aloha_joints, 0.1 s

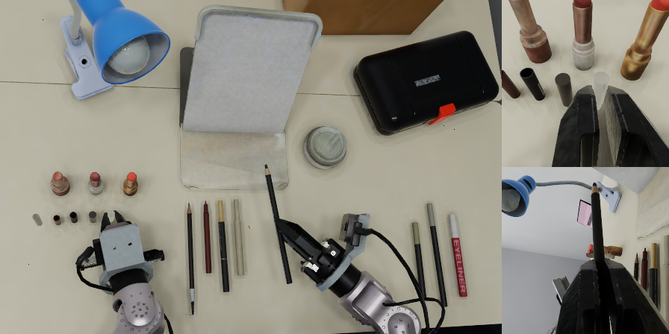R joints -10 -17 1 0 91 41 10, 303 -29 88, 66 75 -1, 17 -16 -97, 7. L joints -7 29 -15 -17 -40 25 39, 318 207 28, 87 24 -42, 26 -96 -1, 9. Camera 142 206 874, 29 -23 -93, -2 -97 23
[-0.127, 0.498, -0.259, -0.294, -0.705, 0.435, 0.677, 0.11, -0.174, -0.300, 0.019, -0.001, 1.592, 0.722, 0.176, 0.09]

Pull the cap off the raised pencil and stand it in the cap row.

[-0.116, 0.498, -0.265, -0.303, -0.708, 0.436, 0.675, 0.26, -0.171, -0.291, 0.031, 0.007, 1.599, 0.729, 0.184, 0.00]
